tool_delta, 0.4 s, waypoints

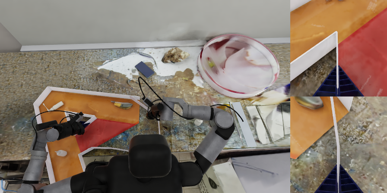R 44 1038 377, -33 90 30, 67 0 74, 4. L -370 1051 305, 52 71 48, 68 0 -73, 3. Camera 1078, 1 90 43, 100 -1 0

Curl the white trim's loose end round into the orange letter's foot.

R540519531503499494496 L500500500500500500497
